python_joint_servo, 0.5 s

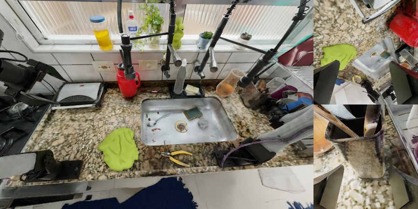R joints -63 110 27 67 -55 -3, 286 -655 60, 98 -11 -15, -14 -98 -17, 78. L joints 3 69 78 -77 11 -62, 235 349 251, 39 -17 -90, 80 -42 43, 87. Camera -83 0 561, 60 -7 -79, -7 -100 3
right.servo_j([-1.096, 1.924, 0.477, 1.171, -0.965, -0.059])
right.gripper.move(0.078)
left.servo_j([0.054, 1.201, 1.365, -1.335, 0.189, -1.080])
left.gripper.move(0.087)

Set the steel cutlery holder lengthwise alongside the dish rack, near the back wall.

right.servo_j([-1.243, 1.523, 0.414, 0.743, -1.111, -0.318])
